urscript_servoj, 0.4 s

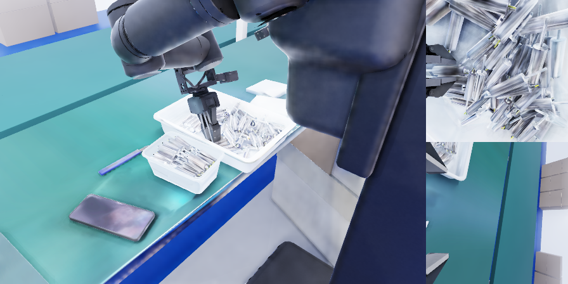R joints 22 -11 -26 -152 0 70 42, 360 -321 219, 79 23 -57, 28 -96 -1, 107. L joints -64 7 -101 -84 10 66 -76, 281 -12 20, -45 10 -88, -86 19 47, 20. Camera -250 588 571, 54 -61 -58, -75 -66 0
servoj([0.3848, -0.1988, -0.4616, -2.6496, 0.0068, 1.2175, 0.7305]) # right
rq_move(0) # right
servoj([-1.1095, 0.1287, -1.7655, -1.4679, 0.1691, 1.1558, -1.3198]) # left
rq_move(208) # left

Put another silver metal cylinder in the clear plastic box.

servoj([-1.1081, 0.1300, -1.7658, -1.4664, 0.1675, 1.1483, -1.3205]) # left
rq_move(255) # left
